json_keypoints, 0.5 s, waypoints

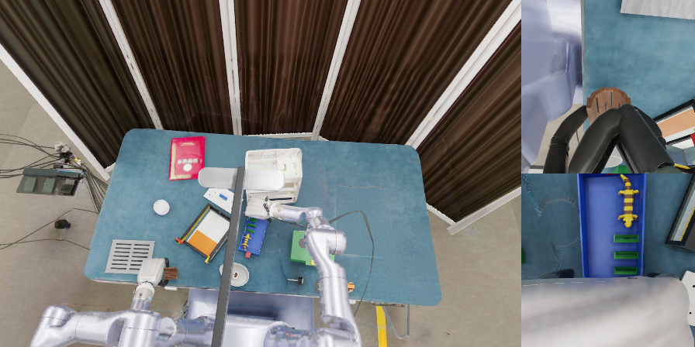R 441 -9 59, -21 -4 -98, 20 98 -9, 88, tips -19 80 134, -31 151 144, -31 74 86, -43 74 67, -58 71 57. L 198 317 53, 5 -50 -86, 99 12 -1, 43, tips 22 92 122, 45 124 144, 34 77 77, 47 83 63, 62 81 51. Camera 10 -39 1320, 45 3 -89, 8 -100 1
{"right": {"points": [465.7, -3.5, 176.6, 430.0, -61.7, 64.0, 451.8, 44.1, 54.6], "thumb": [-19.3, 79.5, 134.0], "index": [-31.2, 150.5, 143.8], "middle": [-31.1, 74.0, 86.0], "ring": [-42.6, 74.3, 67.0], "little": [-58.4, 71.2, 57.2]}, "left": {"points": [191.4, 377.5, 156.3, 229.0, 321.3, 52.4, 166.8, 313.5, 53.0], "thumb": [21.9, 92.1, 122.4], "index": [44.8, 123.9, 143.8], "middle": [33.7, 76.9, 77.0], "ring": [46.7, 83.4, 62.6], "little": [61.6, 81.0, 51.5]}}

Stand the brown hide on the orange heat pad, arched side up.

{"right": {"points": [456.7, -8.4, 206.6, 431.8, -47.6, 89.2, 444.3, 30.1, 87.0], "thumb": [-17.1, 88.6, 125.9], "index": [-32.2, 135.2, 144.8]}, "left": {"points": [199.6, 382.2, 161.9, 209.7, 310.7, 65.5, 189.8, 308.6, 67.1]}}
